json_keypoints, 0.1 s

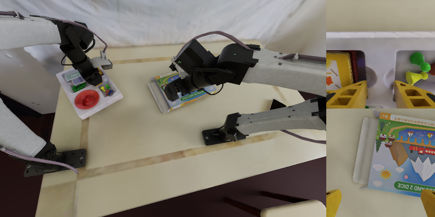R 195 -151 158, 44 20 -88, 43 -90 1, 94. L 332 206 80, 3 -8 -100, -87 -48 2, 30. Camera -86 0 567, 42 -15 -89, -17 -98 8
{"right": {"points": [142.4, -174.1, 263.3, 170.3, -99.0, 157.3, 219.1, -202.1, 158.4]}, "left": {"points": [328.8, 215.7, 199.2, 310.1, 193.6, 80.1, 353.7, 217.7, 79.2]}}

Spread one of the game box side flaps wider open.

{"left": {"points": [313.0, 192.5, 227.3, 318.0, 174.7, 108.3, 332.3, 188.7, 108.5]}}
